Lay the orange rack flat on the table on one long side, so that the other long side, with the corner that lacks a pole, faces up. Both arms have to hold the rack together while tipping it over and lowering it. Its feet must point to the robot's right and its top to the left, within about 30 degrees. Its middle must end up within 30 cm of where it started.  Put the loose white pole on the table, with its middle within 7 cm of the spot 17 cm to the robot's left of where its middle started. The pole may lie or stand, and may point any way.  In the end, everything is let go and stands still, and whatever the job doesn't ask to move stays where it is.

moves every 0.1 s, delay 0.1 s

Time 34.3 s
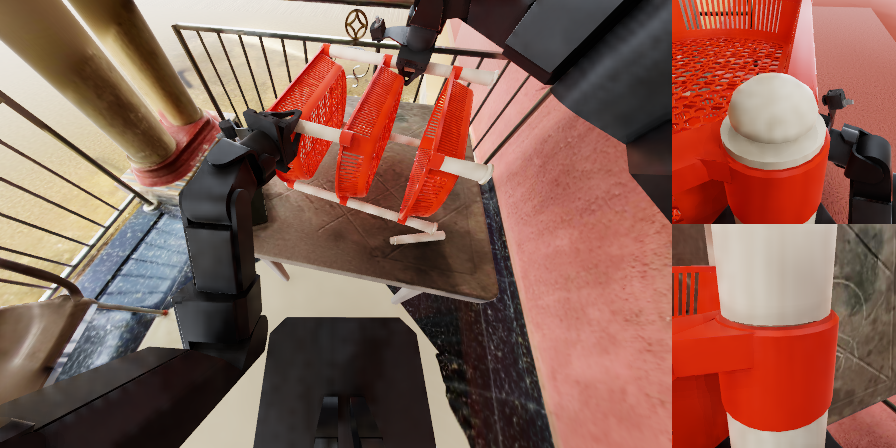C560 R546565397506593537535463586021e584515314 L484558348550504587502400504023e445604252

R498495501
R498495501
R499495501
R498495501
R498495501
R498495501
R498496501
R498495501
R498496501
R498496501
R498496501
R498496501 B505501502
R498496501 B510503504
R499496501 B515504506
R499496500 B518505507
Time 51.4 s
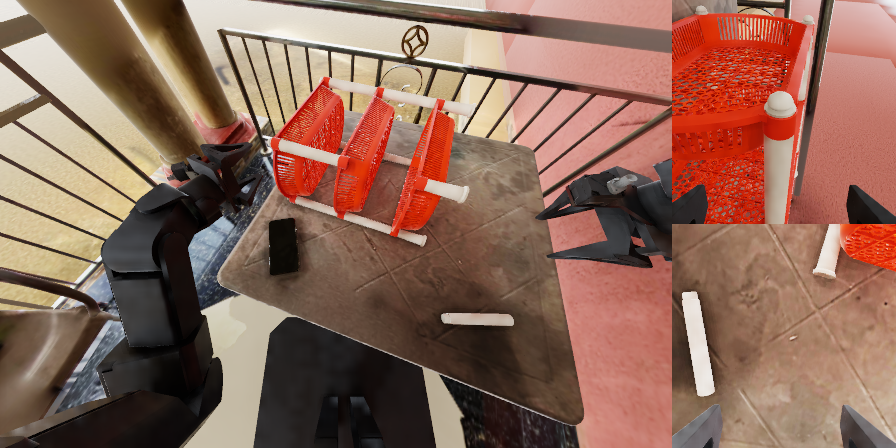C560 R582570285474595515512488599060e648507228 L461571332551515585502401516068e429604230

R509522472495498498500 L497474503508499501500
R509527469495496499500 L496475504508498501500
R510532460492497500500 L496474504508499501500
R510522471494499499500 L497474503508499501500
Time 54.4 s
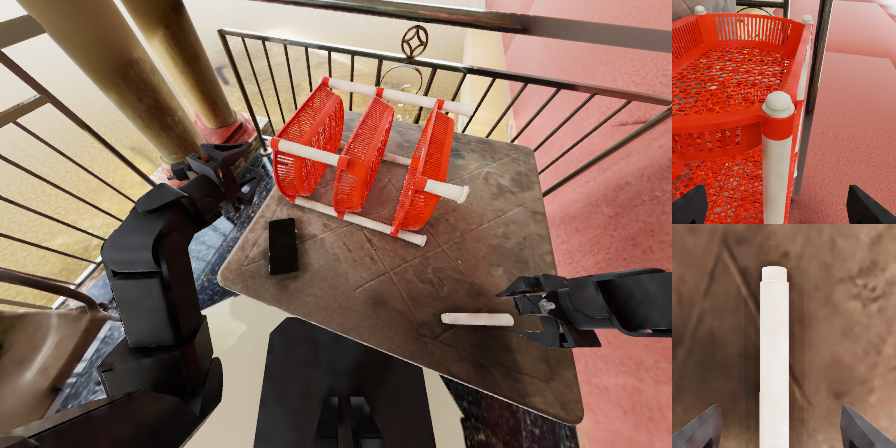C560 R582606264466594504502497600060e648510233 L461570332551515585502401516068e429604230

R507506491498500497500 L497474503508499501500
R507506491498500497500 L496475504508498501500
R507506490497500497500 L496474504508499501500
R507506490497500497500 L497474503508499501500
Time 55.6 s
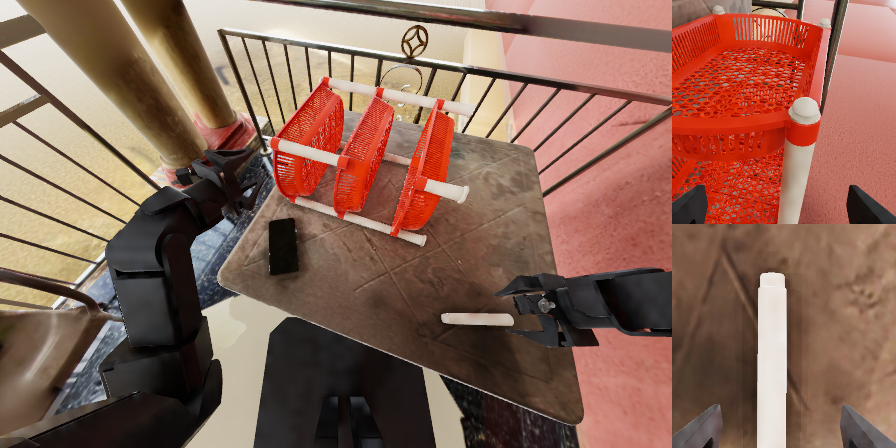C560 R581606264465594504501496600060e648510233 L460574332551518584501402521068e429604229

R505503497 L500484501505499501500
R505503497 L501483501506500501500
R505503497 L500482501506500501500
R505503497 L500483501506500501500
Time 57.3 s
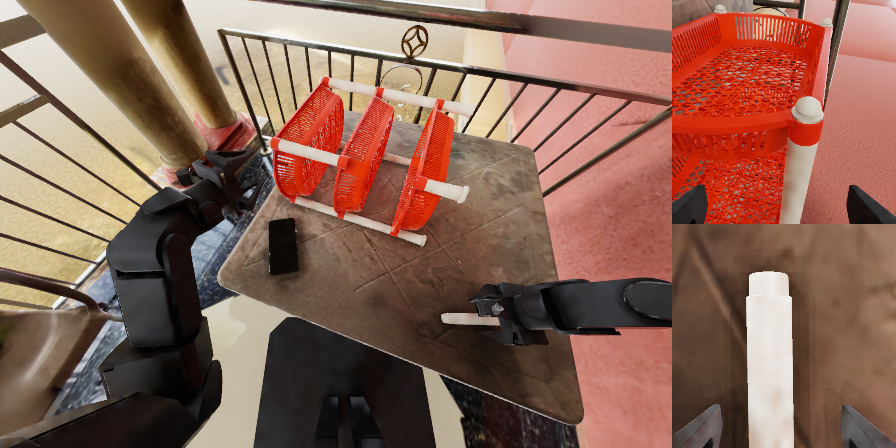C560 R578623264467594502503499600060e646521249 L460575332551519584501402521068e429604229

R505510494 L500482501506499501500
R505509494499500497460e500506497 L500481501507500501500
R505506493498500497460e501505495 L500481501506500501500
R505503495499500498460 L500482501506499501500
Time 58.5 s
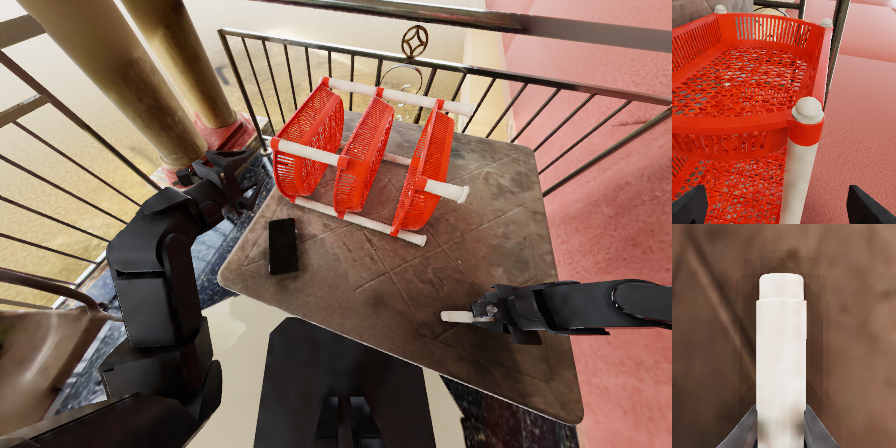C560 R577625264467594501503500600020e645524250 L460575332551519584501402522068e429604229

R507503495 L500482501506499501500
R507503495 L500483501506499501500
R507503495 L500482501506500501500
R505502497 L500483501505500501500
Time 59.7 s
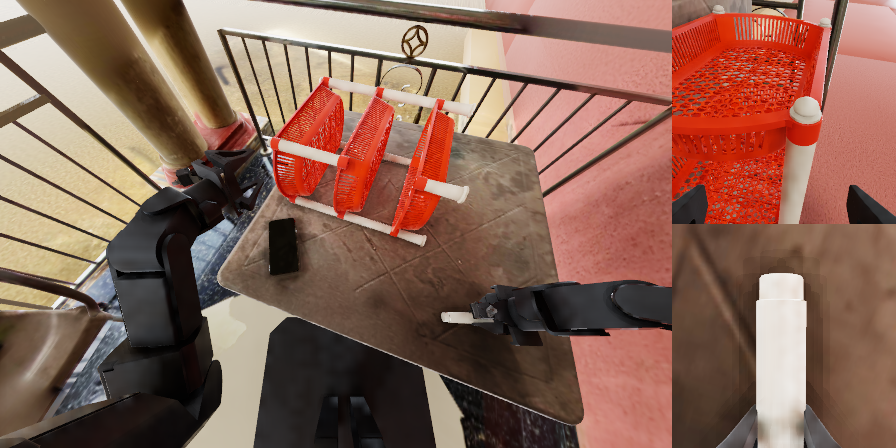C560 R578625263467594501503500600020e645524250 L460575332551519584501402521068e429604229

R504502498 L500481501506500501500
R504502498 L500481501506499501500
R504501498 L500481501507499501500
R504501498 L501480501507500501500
R504502498 L500481501506500501500
R504502498 L500481501506500501500
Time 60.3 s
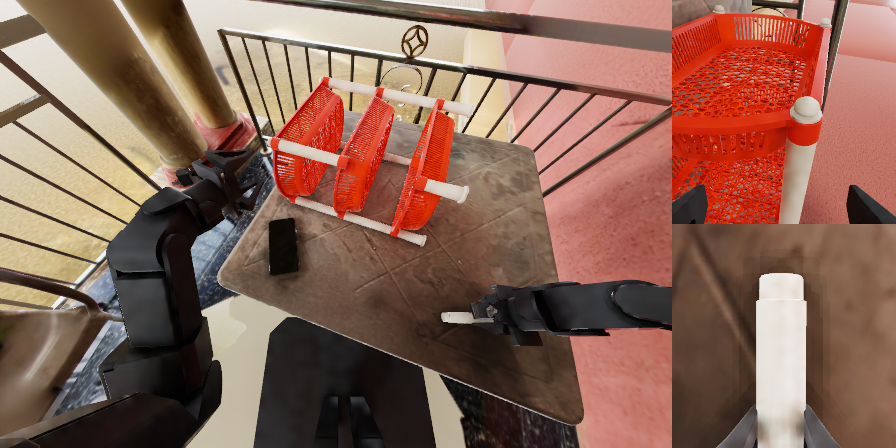C560 R578625263467594501503500600020e645524250 L460575332551519584501402521068e429604229

R504501498 L500481501506500501500
R499491500 L500481502507499501500
R494481502 L500481502507499501500
R478475507 L500482501506500501500
R461473514502499504490 L500482501506500501500
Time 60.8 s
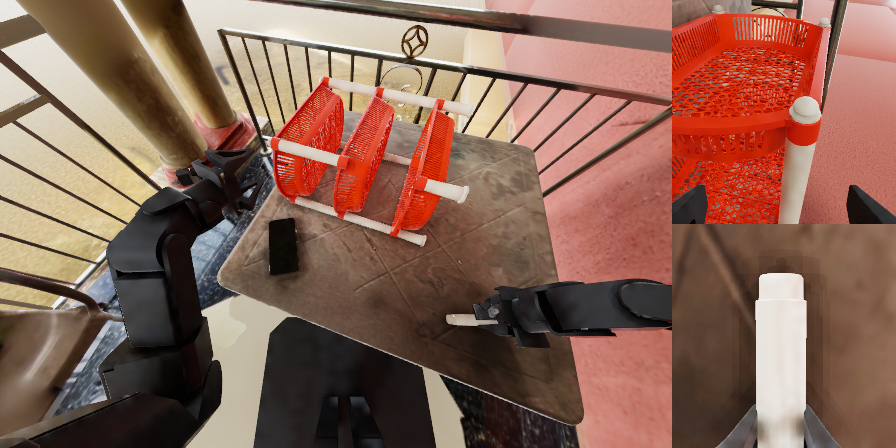C560 R580624263473596499504503600020e645523250 L460575332551518584501402521068e429604229

R459478513503497505490 L500482501506499501500
R455484513502497506490 L500482501506499501500
R455487513501498505490 L500482501506500501500
R454488514502496505490 L500482501506500501500
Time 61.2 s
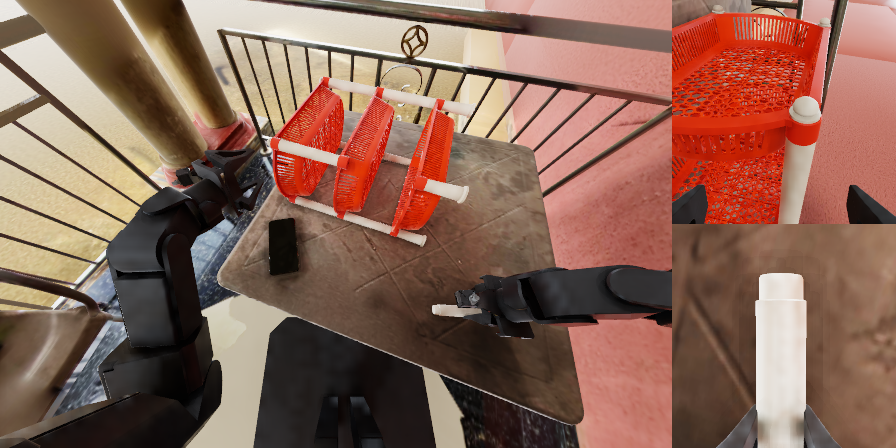C560 R569619267473596500506502600020e643526255 L460575332551518584501402521068e429604229

R453490513501497505490 L500482501506499501500
R455493512501498504490 L500482501506499501500
R455495512501497504490e480527527 L500482501506500501500
R460500508500497504490e481527522 L500481501506500501500
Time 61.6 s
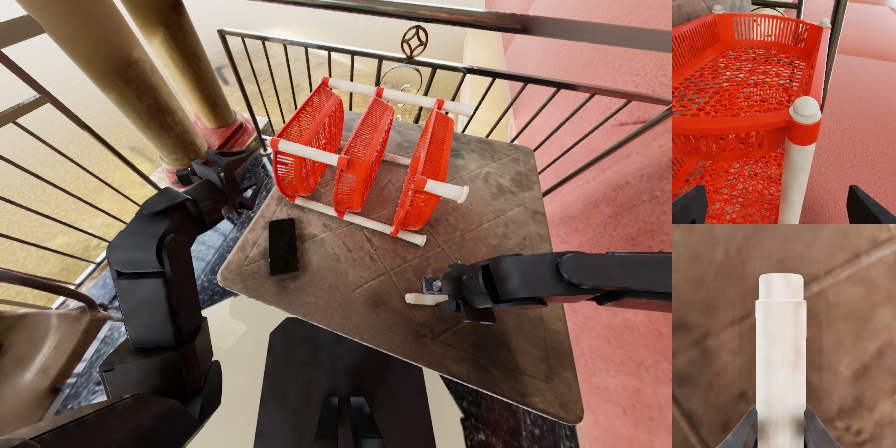C560 R555619273472596501505501600020e637535267 L460575332551518584501402521068e429604229

R467505506500499504490 L500482501506499501500
R475507506 L500481501506499501500
R479505506 L500481501506500501500
R485502503 L500480501507500501500
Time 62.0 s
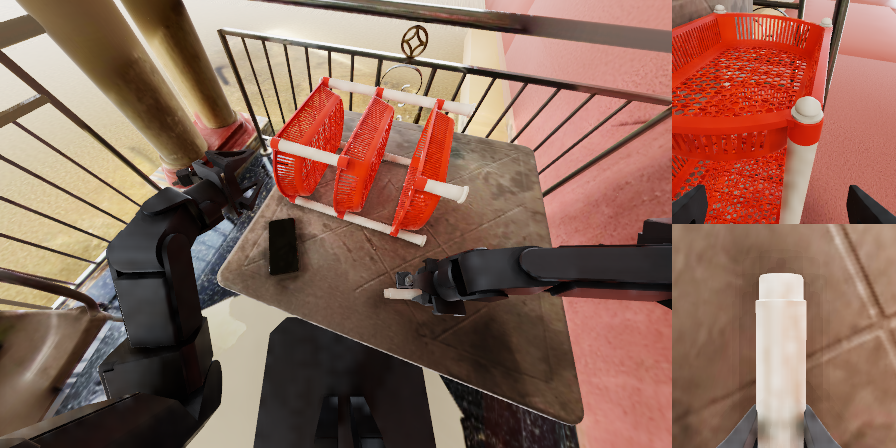C560 R545621276470595501503500600020e631543274 L460575332551519584501402521068e429604229

R488504502 L500480502507500501500
R490505502 L500481501506499501500
R490506501 L500482501506499501500
R490504501 L500481501507500501500
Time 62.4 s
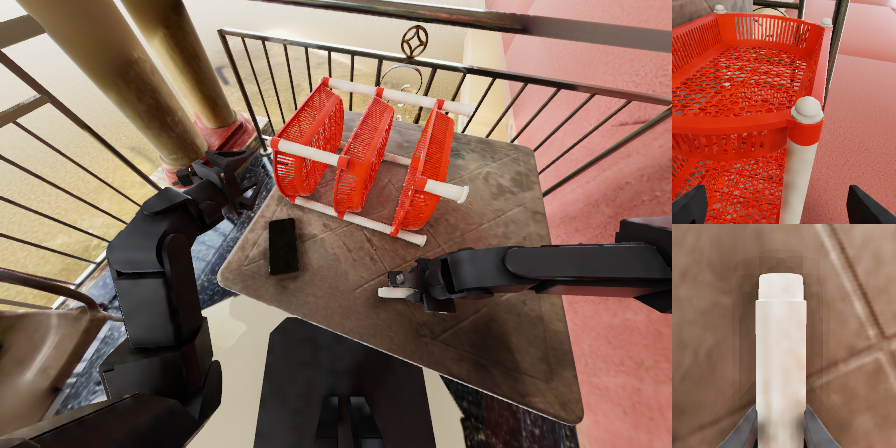C560 R543624277471596501503500600020e628546276 L460575332551519584501402521068e429604229

R491505501 L500481501506500501500
R491505501 L500482501506499501500
R491506500 L500481501506499501500
R493505500 L500481501506500501500
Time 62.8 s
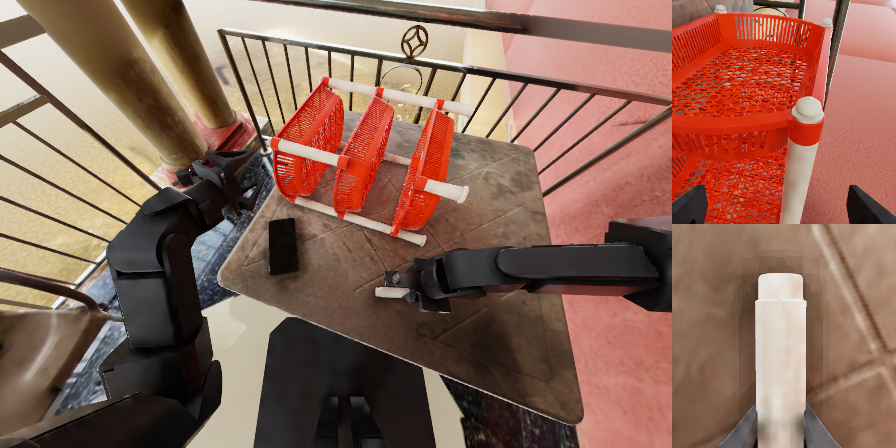C560 R541625277470595501503501600020e627548277 L460575332551519584501402522068e429604229

R493505500 L500480501507500501500
R495504500 L500480502507500501500
R495504500 L500481501506499501500
R495504500 L500481501506499501500
R495504500 L500480501507500501500
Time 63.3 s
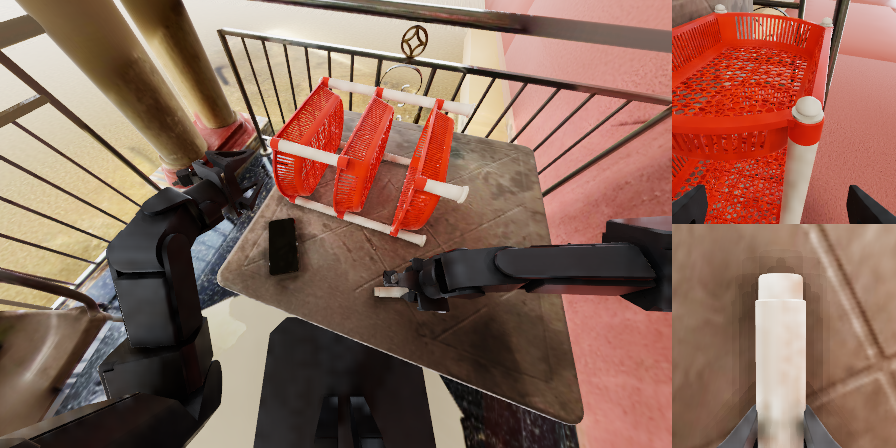C560 R540625277469595501503500600020e627548277 L460575332551519584501402522068e429604229

R496504500 L500480501507500501500
R496504500 L500481501506499501500
R496504500 L500481501506499501500
R496504500 L501480501507500501500
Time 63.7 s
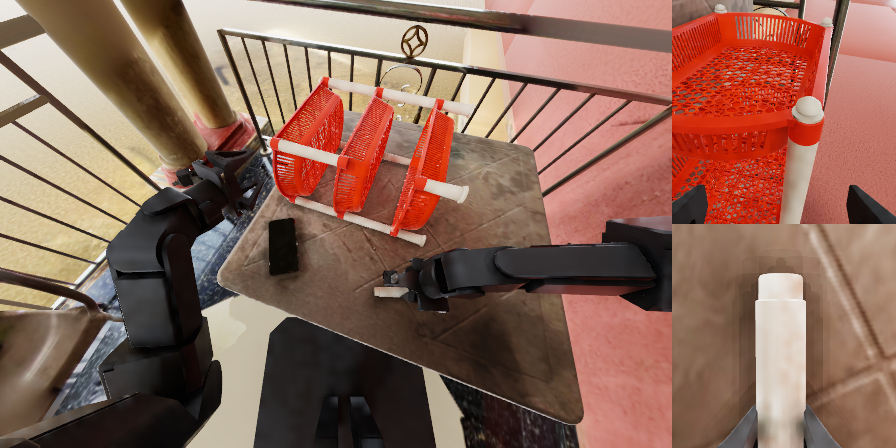C560 R540625278469595501503500600020e627548277 L460575332551519584501402522068e429604229

R496504500 L500480501507500501500
R496504500 L500481501507500501500
R496504500 L500481501506499501500
R496504500 L500482501506499501500
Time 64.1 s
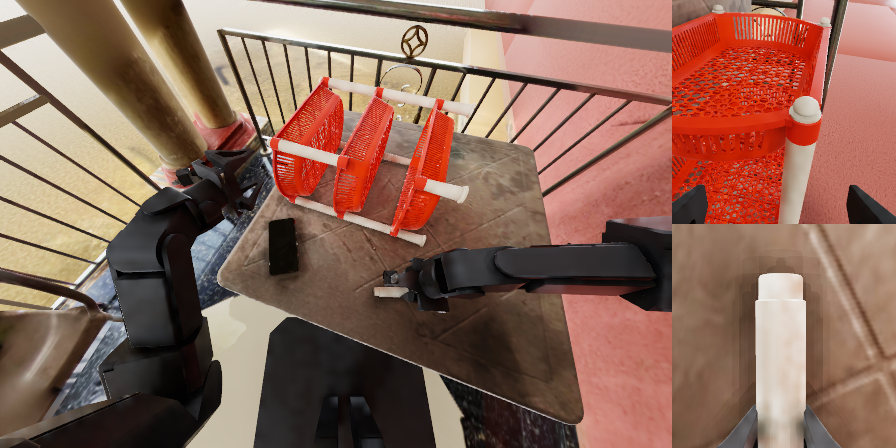C560 R540625278469595501503500600020e627548277 L460575332551519584501402521068e429604229

R496504500 L500481501506500501500
R496504500 L500481501506500501500
R496504500500500500536 L500480502507499501500
R496504500500500501536 L500480502507499501500
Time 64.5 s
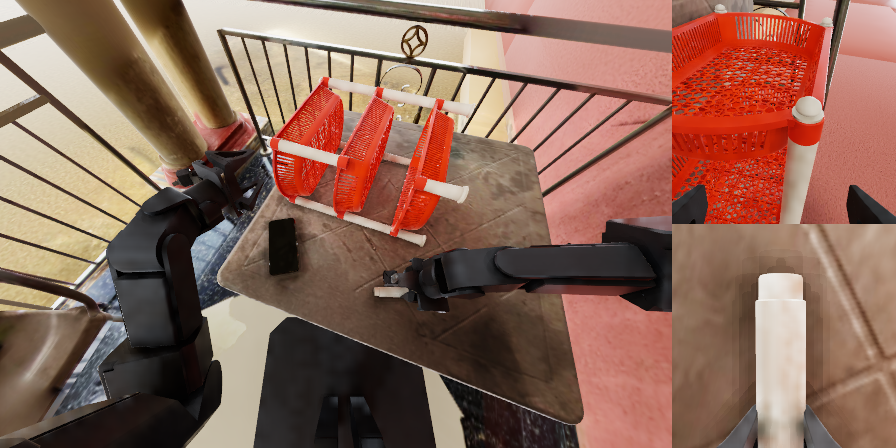C560 R540625278469595501503500600023e627548277 L460575332551519584501402522068e429604229

R495504499499499501530 L500481501506500501500
R500500500500500500510 L500481501506500501500
R500500500500500500500 L500480501507500501500 B500500500
R498499499 L500480502507499501500
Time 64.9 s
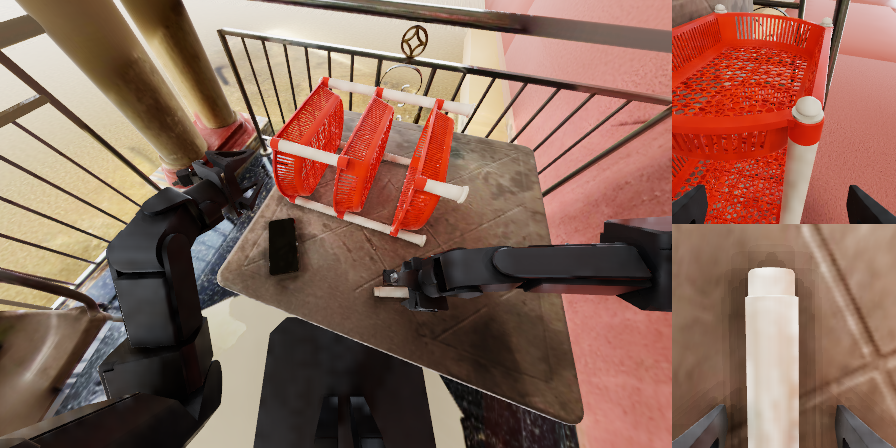C560 R541626278470595502504500600054e627548277 L460575332551519584501402521068e429604229

R498499499 L500481502506499501500
R499488500 L500481501506500501500
R501477500 L500480501507500501500
R507464498 L500480502507500501500
R507452501502499503500 L500481501506499501500
R508449500502499503500 L500481501506499501500
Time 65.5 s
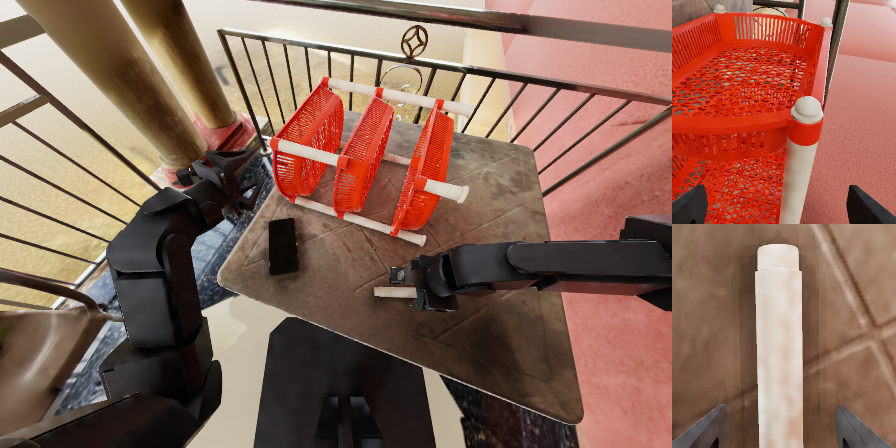C560 R545620278473596500505501600054e630543275 L460575332551519584501402521068e429604229

R509449498502499503500 L500480501507500501500
R508456498502498503500 L500480501507500501500
R507462498502498503500 L500481501506499501500
R501476498502499503500e509489487 L500481501506499501500
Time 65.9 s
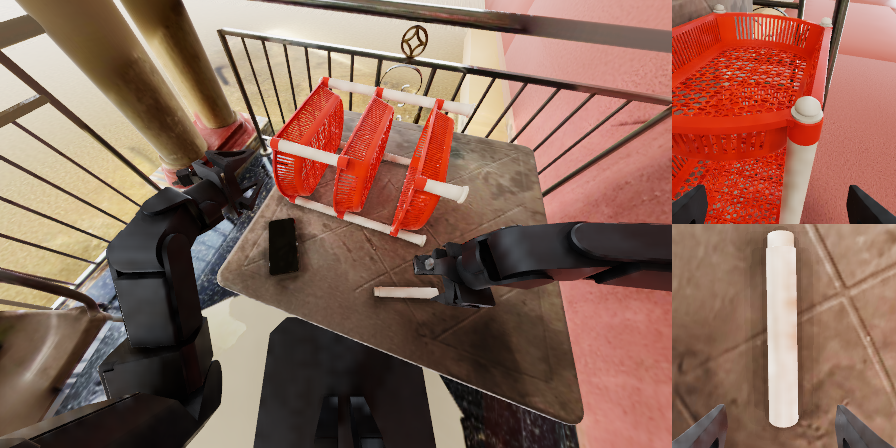C560 R550605277472596500505501600054e637532269 L460575332551519584501402521068e429604229

R497486499502499503500e504497493 L500480501507500501500
R493493496500498503500 L500480501507500501500
R494494495 L500481501506499501500
R494494495 L500481501506499501500
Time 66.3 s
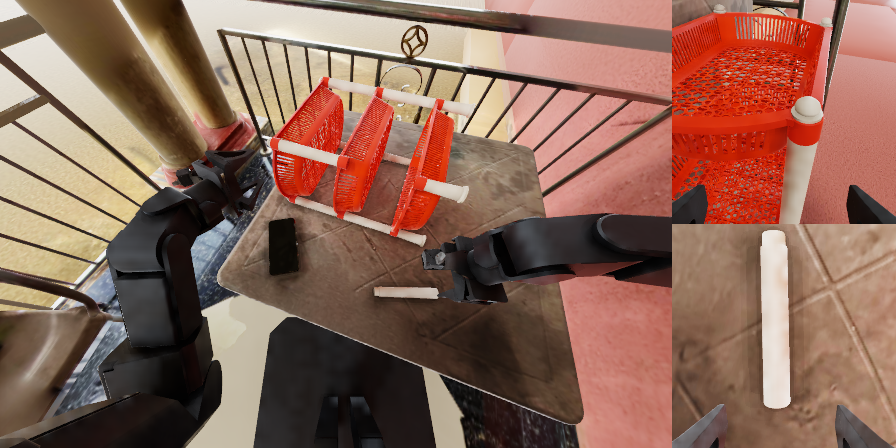C560 R552602278472596502505499600054e639530266 L460575332551519584501402521068e429604229

R494494495 L500480501507500501500
R494494495 L500480501507500501500
R494494495 L500481501506499501500
R495495497 L500481501506499501500
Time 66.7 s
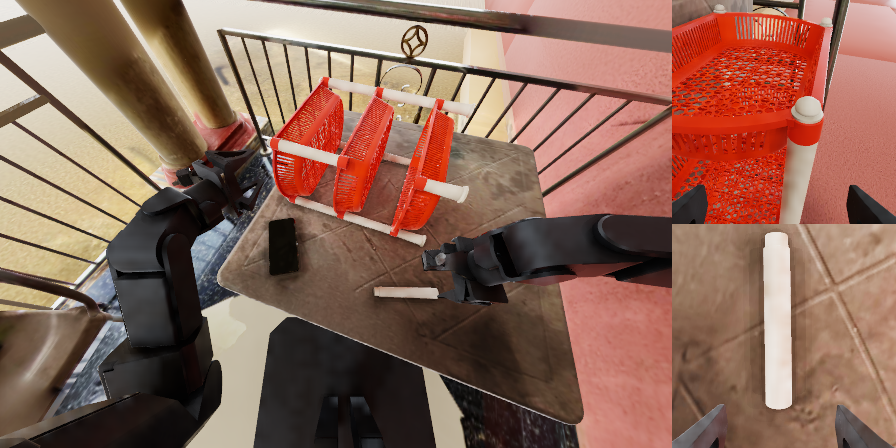C560 R551601278471596502504499600054e639530266 L460575332551519584501402521068e429604229

R497497499 L500480501507500501500
R498498500 L500480501507500501500
R499498500 L500481501506500501500
R498498500 L500481501506499501500
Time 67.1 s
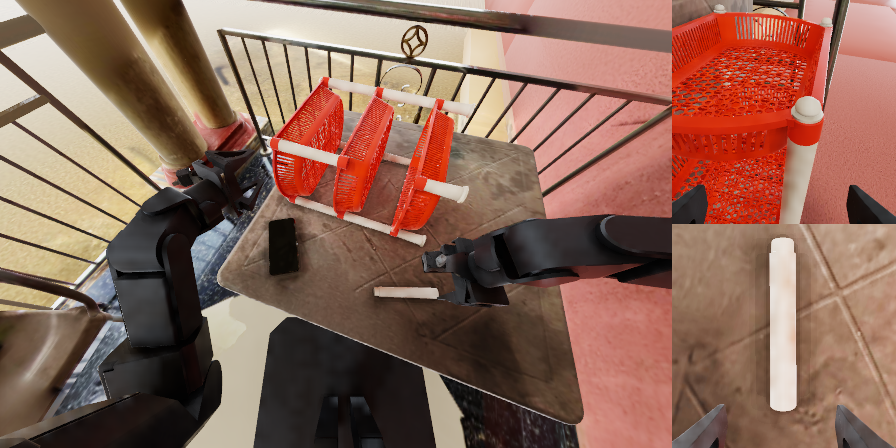C560 R551601277471596501504500600054e639530266 L460575332551519584501402521068e429604229

R499498500 L500481502507499501500
R498498500 L500480501507500501500
R499498501 L500481501506500501500
R498498500 L500482501506499501500
R499499500 L500481501506499501500
R498499500 L500481501506500501500
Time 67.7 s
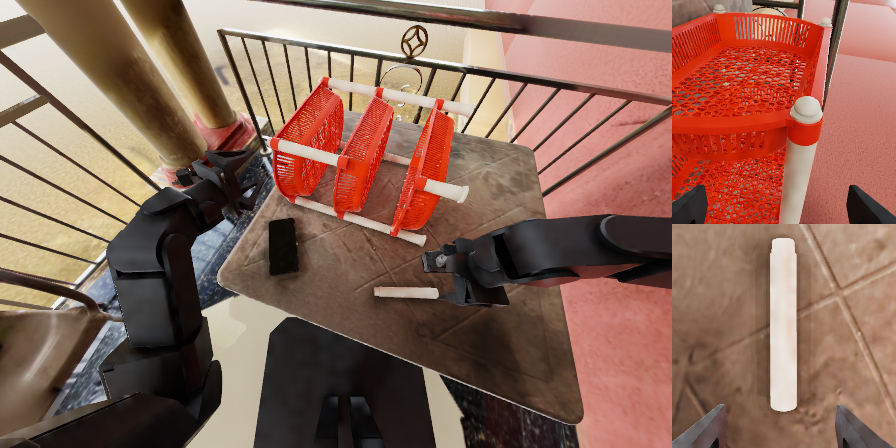C560 R551601277471596501504500600054e639530266 L460575332551519584501402521068e429604229

R499498501 L500480501507500501500
R499498501 L500480501507500501500
R499499501 L500481501506499501500
L500481501506499501500
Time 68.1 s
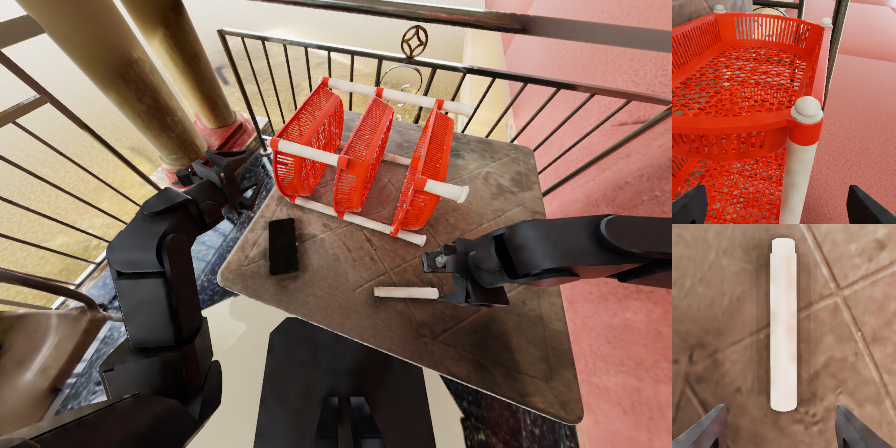C560 R551601277471596501504500600054e639530266 L460575332551519584501402521068e429604229

L500481501507500501500
R499498501 L500480501507500501500
R499498501 L500482501506499501500
L500482501506499501500
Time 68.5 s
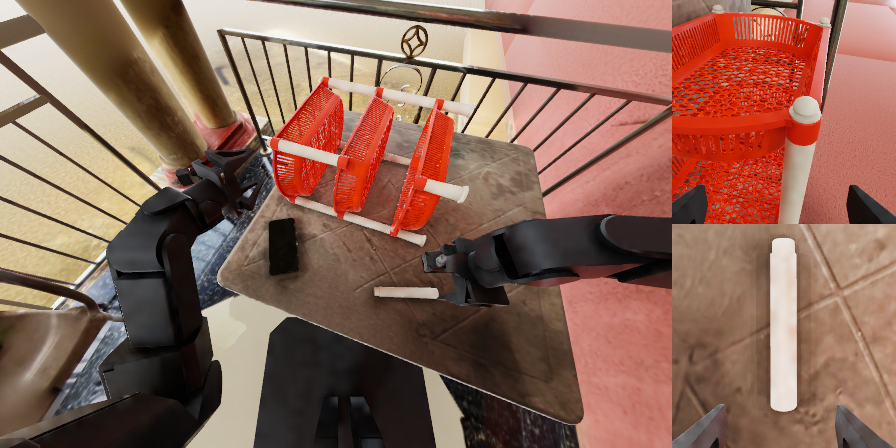C560 R551601277471596501503500600054e639530266 L460575332551518584501402521068e429604229

L500482501506500501500
L500482501506500501500
L500482501506499501500
L500482501506499501500
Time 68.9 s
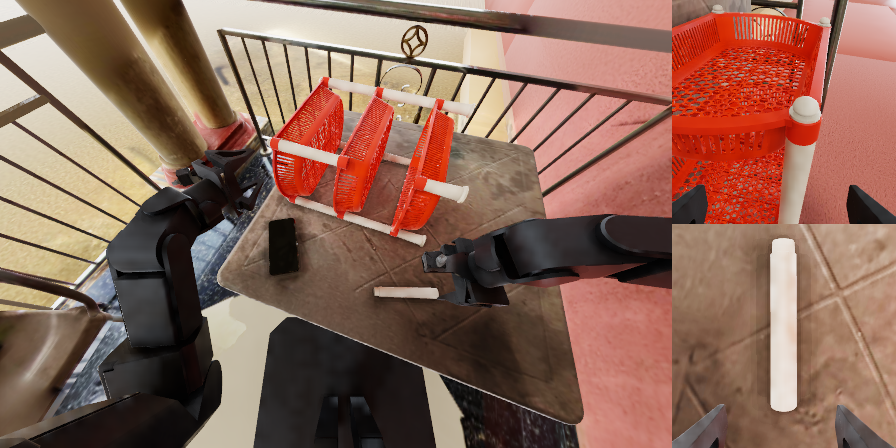C560 R551601277470596501504500600054e639530266 L460575332551518584501402521068e429604229

L500482501506500501500
L500482501506500501500
L500482501506499501500
L500482501506499501500
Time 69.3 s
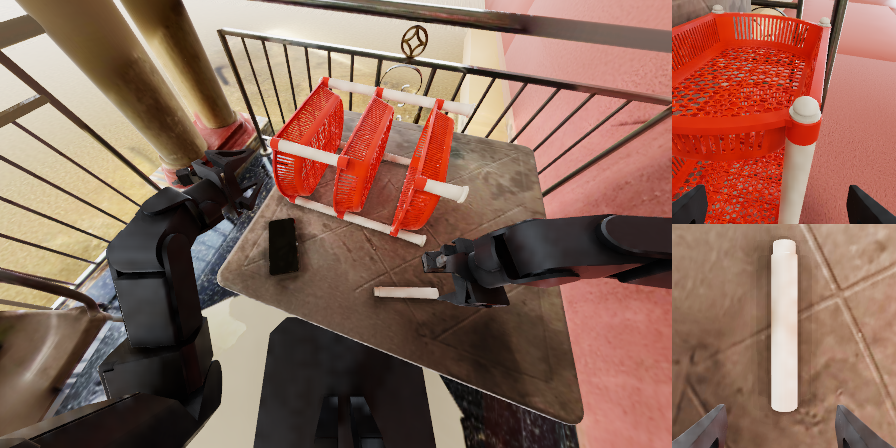C560 R551600277470595501503500600054e639530266 L460575332551518584501402521068e429604229

L501482501506500501500
L500482501506500501500
L500482501506500501500
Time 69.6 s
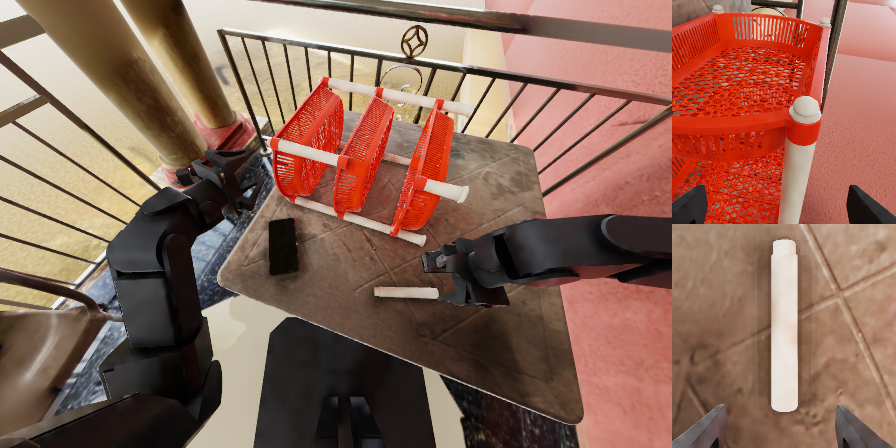C560 R551600277470595501503500600054e639530266 L460575332551518584501402521068e429604229

done
